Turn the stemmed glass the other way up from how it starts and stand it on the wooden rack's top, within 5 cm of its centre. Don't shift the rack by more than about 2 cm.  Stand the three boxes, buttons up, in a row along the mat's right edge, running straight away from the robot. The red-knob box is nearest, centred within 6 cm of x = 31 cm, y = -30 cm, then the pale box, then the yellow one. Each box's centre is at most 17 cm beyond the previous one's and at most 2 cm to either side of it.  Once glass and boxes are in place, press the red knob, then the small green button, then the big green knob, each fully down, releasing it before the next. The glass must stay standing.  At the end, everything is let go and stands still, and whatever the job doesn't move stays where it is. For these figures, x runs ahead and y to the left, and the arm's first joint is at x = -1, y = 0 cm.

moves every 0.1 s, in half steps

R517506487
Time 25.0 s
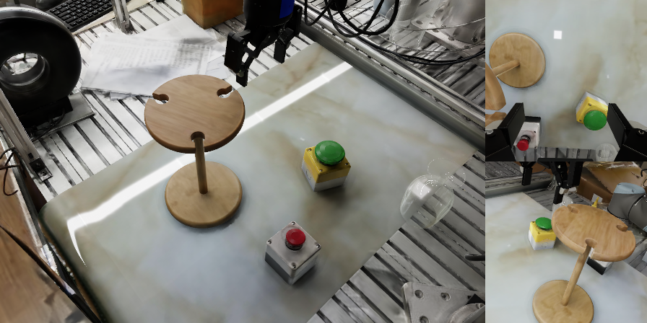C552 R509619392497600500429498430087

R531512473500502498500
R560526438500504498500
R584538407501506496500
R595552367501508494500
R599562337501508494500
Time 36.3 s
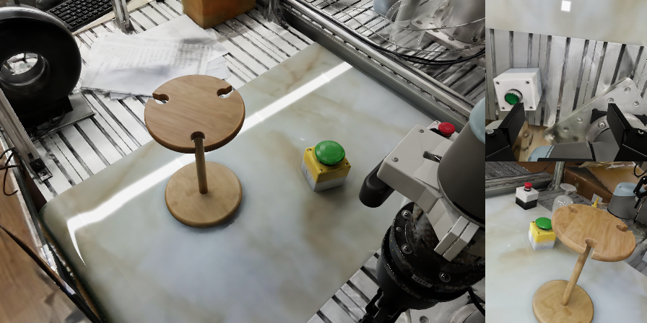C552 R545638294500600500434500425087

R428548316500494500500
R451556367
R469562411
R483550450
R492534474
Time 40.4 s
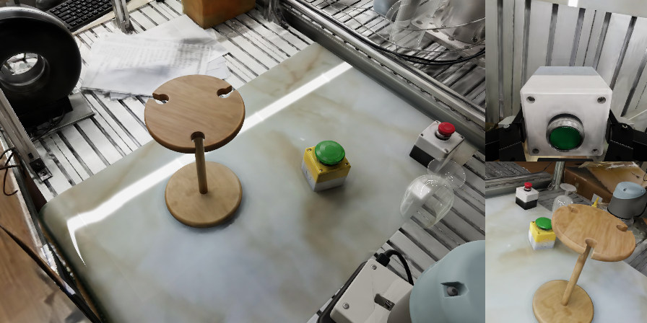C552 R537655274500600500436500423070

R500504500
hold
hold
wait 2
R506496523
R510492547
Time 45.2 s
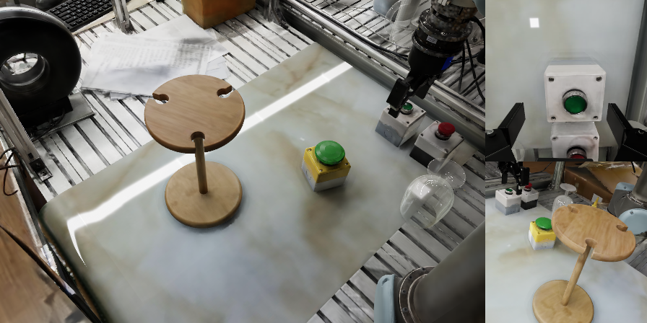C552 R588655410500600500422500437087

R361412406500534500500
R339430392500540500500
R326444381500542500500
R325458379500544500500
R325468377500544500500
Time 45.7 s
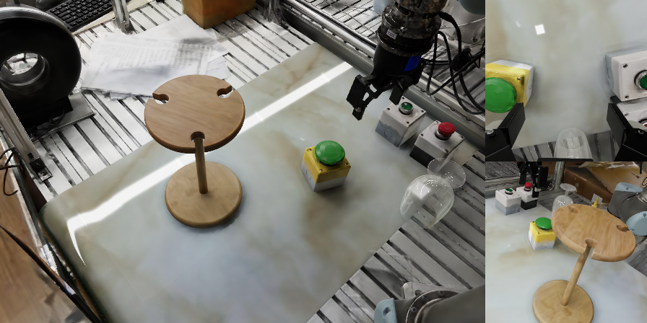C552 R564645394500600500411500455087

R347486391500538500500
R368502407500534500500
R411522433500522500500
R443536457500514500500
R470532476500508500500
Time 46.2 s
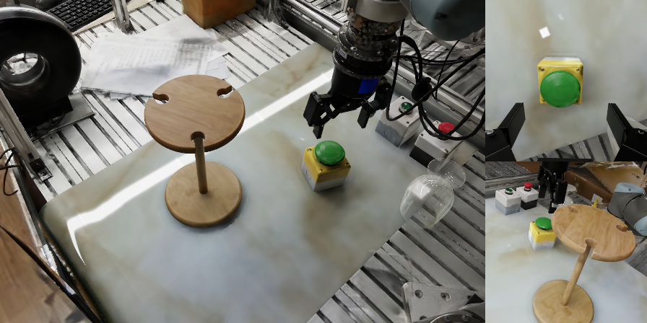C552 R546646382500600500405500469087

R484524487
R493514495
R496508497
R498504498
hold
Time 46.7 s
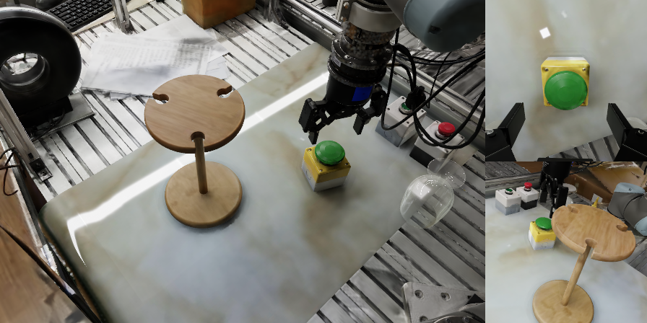C552 R545648381500600500404500471087

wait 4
R500516500
R500532502
R500568502
R500596502
R500610500
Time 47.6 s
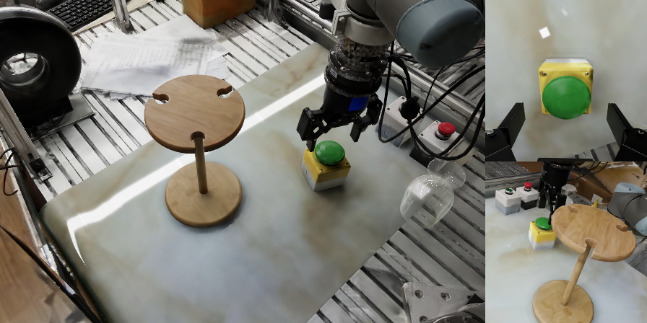C552 R545655381500600500404500470087

R500614500
R500596498
R500578498
R500546498500500500460
R500518500500500500460
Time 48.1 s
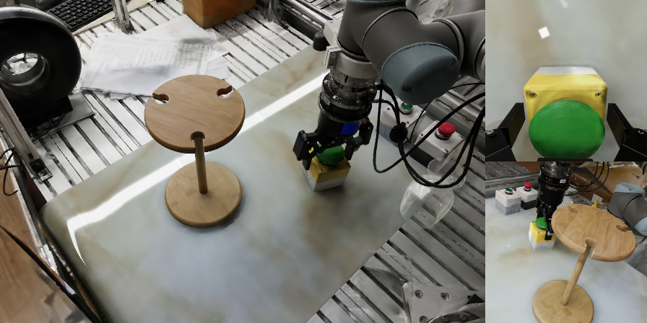C552 R545668381500600500404500470086

R500498500500500500460
R500486500
R500462500500500500460
R500438502500500500460
R499422504502500500460
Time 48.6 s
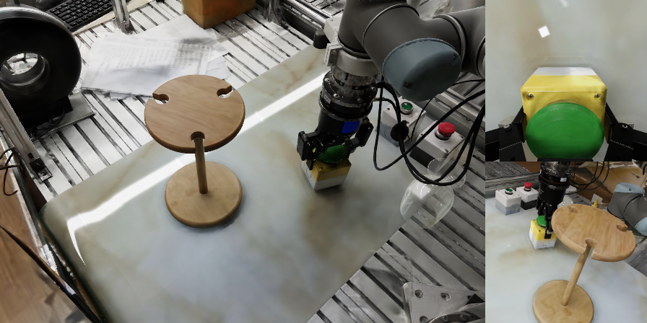C552 R545666381500600499404500470070

R500412502502500500460
R500430502
R500450502
R500470502
R500482502
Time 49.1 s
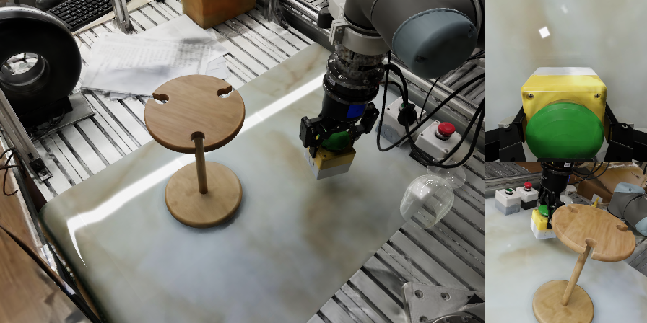C552 R545657381500600500404500470070

R500490502
hold
hold
R500504500
R500506500
R500506500
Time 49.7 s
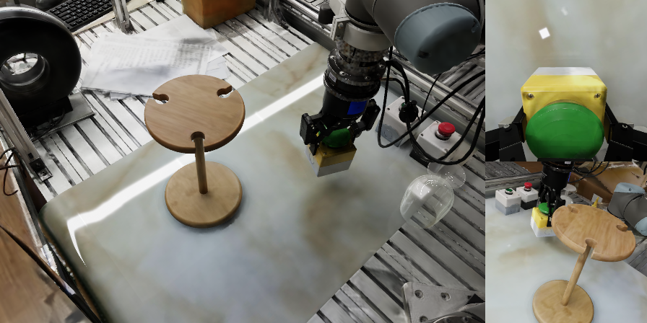C552 R545655381500600500404500470070

R500506500
R500504498
hold
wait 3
R508500522498496500490
R516498544500492500490
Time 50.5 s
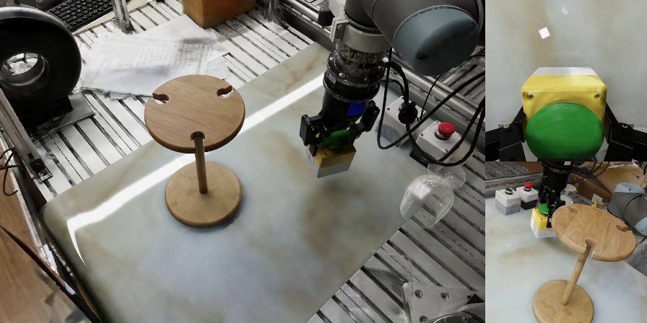C552 R545656381500600500405500470070

R534496595500482500490
R548492639500472500490
R567492679500464500490
R581490706500458500490
R604490714500454500490
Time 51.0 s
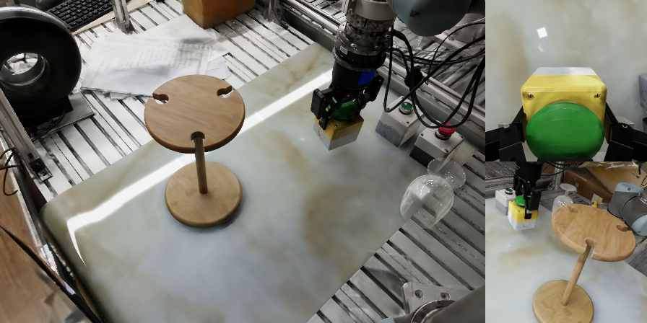C552 R553655402500600499410500456070

R620492713500452500490
R633502676502456500490
R641514641502460500490
R615548596502470500490
R586576562502480500490
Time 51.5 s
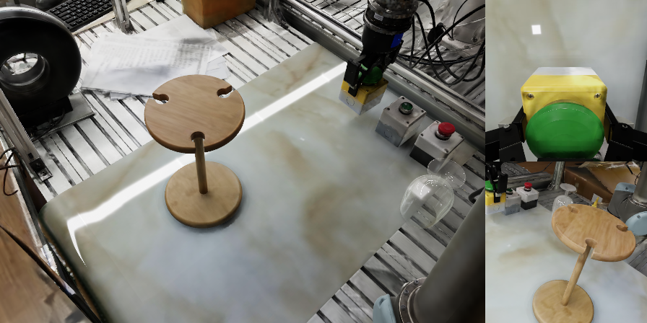C552 R571657427500600500422500438070

R554580536500488500490
R531578518500494500490
R517556509
R509534504
R504518503
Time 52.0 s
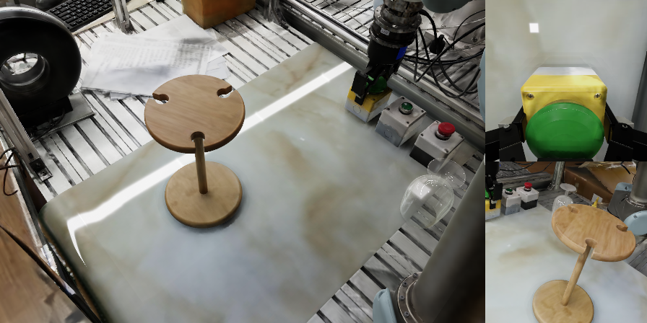C552 R576667430500600500424500435070

R502508502
hold
hold
hold
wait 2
R502498500500500500517
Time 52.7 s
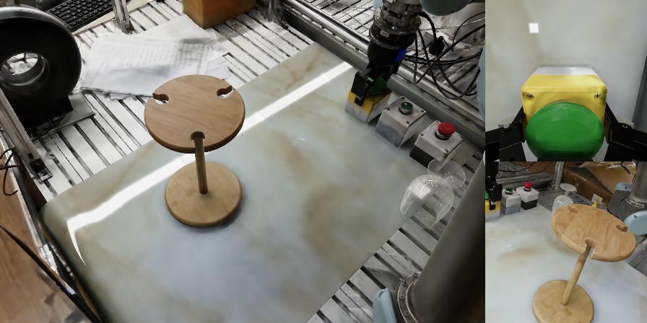C552 R576668430500600500424500435070

R500498500500500500517
R500482500500500500517
R500466500500500500517
R499432494498500498512
R498402487495498493500
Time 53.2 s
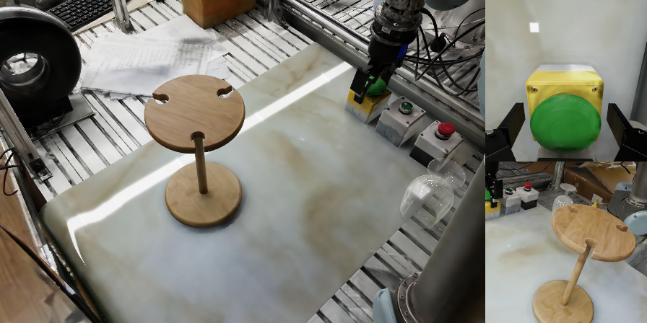C552 R576665430500600499424500435087

R494400452480496476500
R489404417465492457500
R482428375448488438500
R479450346434484425500
R476470327424484415500
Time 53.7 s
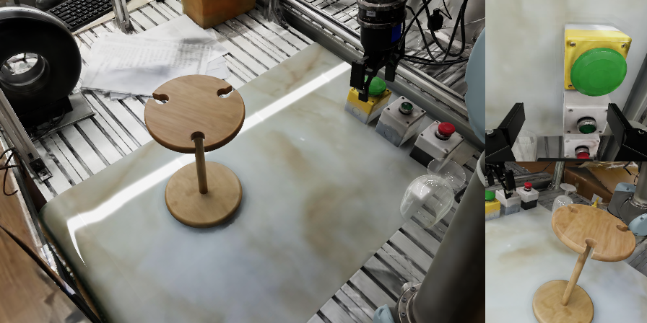C552 R575653416523595479427503432087

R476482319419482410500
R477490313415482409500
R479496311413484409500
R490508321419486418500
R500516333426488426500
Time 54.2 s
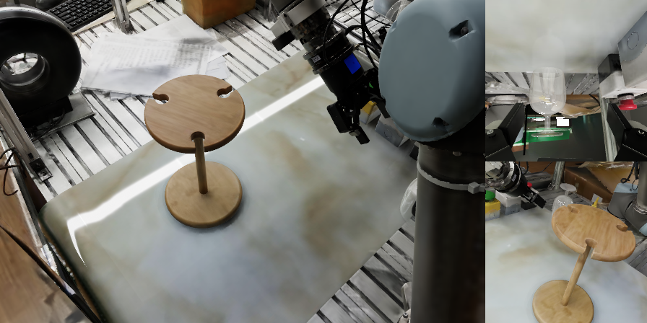C552 R572653387562558447434502425087

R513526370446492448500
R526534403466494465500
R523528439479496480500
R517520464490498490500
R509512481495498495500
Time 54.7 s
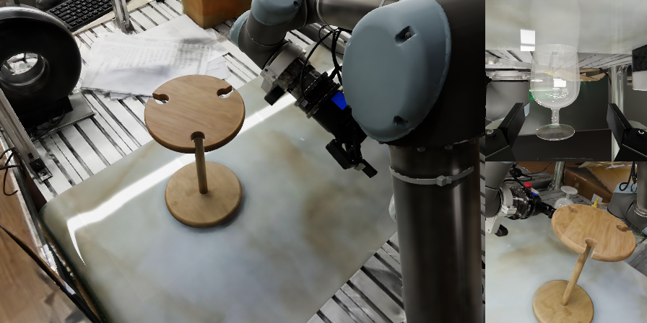C552 R574657373572535440436500423087

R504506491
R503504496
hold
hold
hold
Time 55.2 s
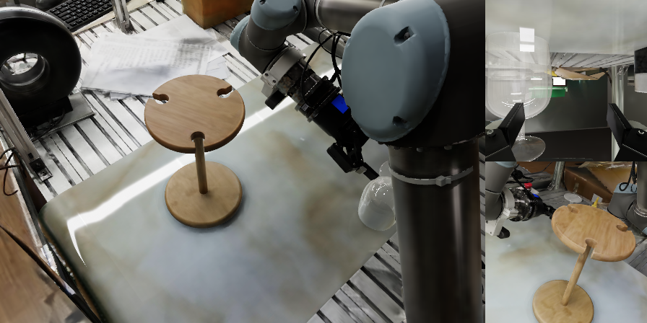C552 R575658372573534440437500423087

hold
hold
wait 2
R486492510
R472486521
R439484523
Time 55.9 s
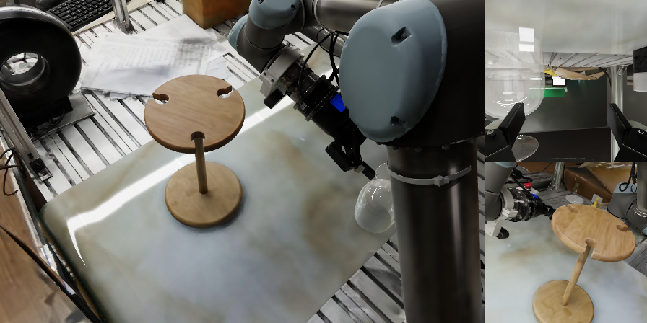C552 R573657373573534441437500422087

R413484521
R392494501
R378504480
R387510471
R402512468
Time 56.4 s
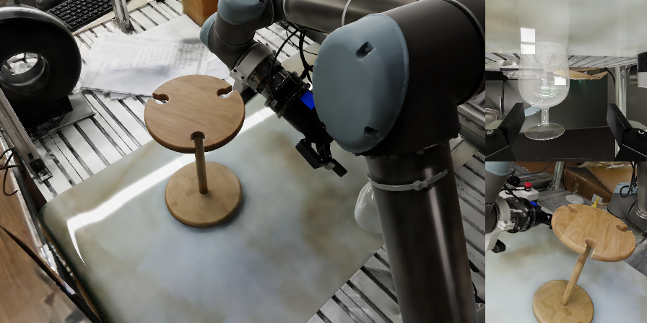C552 R558657373573534441437500422087

R431510475
R457506482
R475502489
R489500496
R494500497
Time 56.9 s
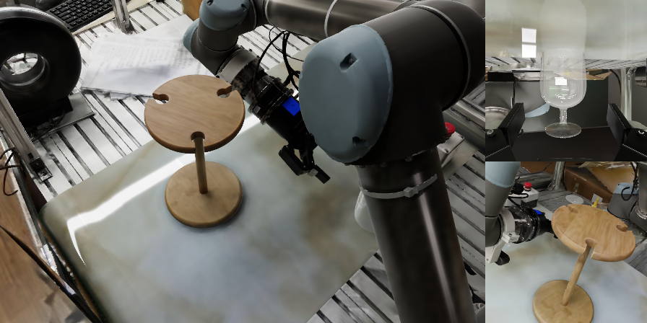C552 R551658371573534441437500422087

hold
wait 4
R517506485
R534514470
R558526448
R577532433
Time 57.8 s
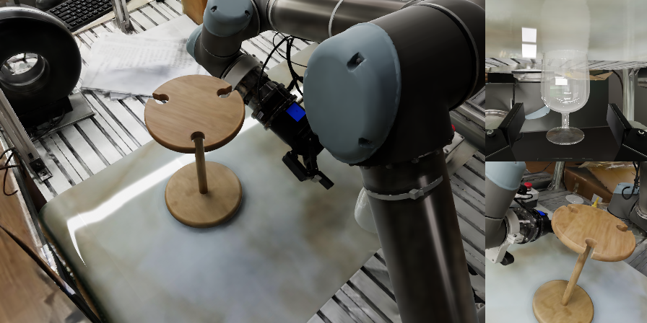C552 R553659368573534440437500423087

R589538423
R598542418
R586538428
R576534439
R552522459502500500460
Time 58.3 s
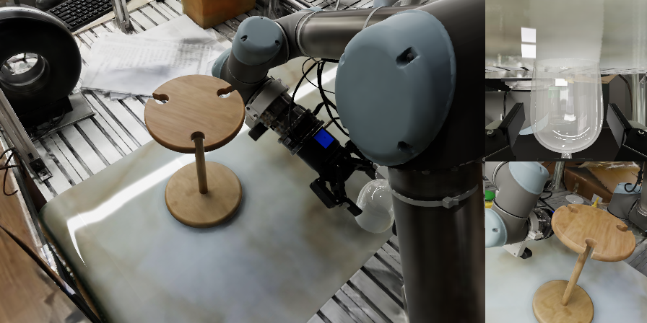C552 R567666356573534440437500423087

R533512473502500500460
R519492485502500500460
R509476494
R507444497500500500460
R504416499500500500460
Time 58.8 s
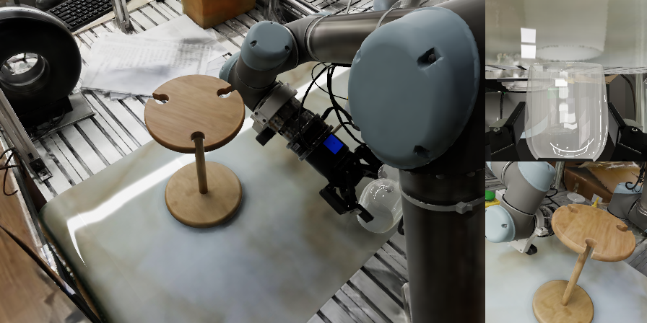C552 R570664354573534441437500423081

R504410501500500500460
R502412500
R502436500
R502458500
R502476500
